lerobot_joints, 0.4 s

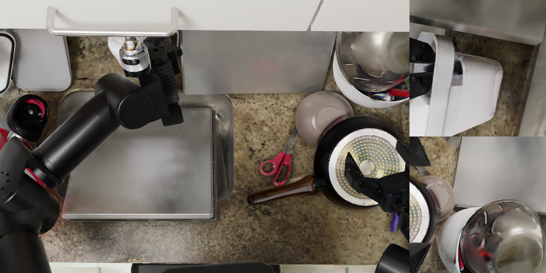R joints 21 -8 -29 -152 10 69 52, 373 -340 204, 78 20 -59, 24 -97 -1, 103. L joints -57 26 -63 -79 -83 -23 -65, 644 125 127, 69 13 -72, -21 98 -3, 13. Camera 157 9 1266, 22 0 -98, 1 -100 0
{"right_j1.pos": 21.2, "right_j2.pos": -8.2, "right_j3.pos": -29.5, "right_j4.pos": -152.5, "right_j5.pos": 9.6, "right_j6.pos": 69.2, "right_j7.pos": 52.2, "right_grip.pos": 100, "left_j1.pos": -56.7, "left_j2.pos": 26.2, "left_j3.pos": -62.6, "left_j4.pos": -79.3, "left_j5.pos": -83.2, "left_j6.pos": -22.5, "left_j7.pos": -64.9, "left_grip.pos": 12}

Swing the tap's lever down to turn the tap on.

{"right_j1.pos": 21.2, "right_j2.pos": -8.2, "right_j3.pos": -29.5, "right_j4.pos": -152.5, "right_j5.pos": 9.6, "right_j6.pos": 69.2, "right_j7.pos": 52.2, "right_grip.pos": 100, "left_j1.pos": -54.8, "left_j2.pos": 30.2, "left_j3.pos": -61.4, "left_j4.pos": -91.2, "left_j5.pos": -82.9, "left_j6.pos": -20.7, "left_j7.pos": -71.7, "left_grip.pos": 24}
